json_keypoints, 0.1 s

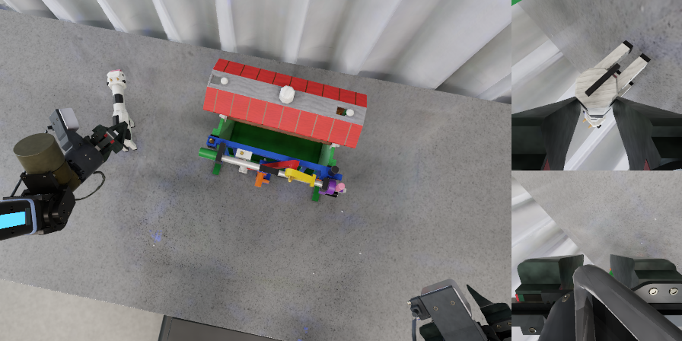R 290 -316 258, 64 -12 -76, -52 66 -54, 34. L 491 304 82, 82 -21 -54, -28 67 -69, 32. Camera 311 -16 768, 21 3 -98, 18 -98 1
{"right": {"points": [213.0, -301.0, 348.6, 304.1, -333.7, 272.6, 276.1, -297.7, 243.0]}, "left": {"points": [392.8, 329.4, 146.4, 483.3, 321.5, 63.8, 498.1, 287.0, 99.6]}}

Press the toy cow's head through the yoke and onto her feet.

{"right": {"points": [213.0, -301.0, 348.6, 304.3, -333.9, 272.8, 275.9, -297.5, 242.8]}, "left": {"points": [368.6, 287.2, 155.6, 464.6, 262.1, 87.4, 468.9, 248.4, 101.4]}}
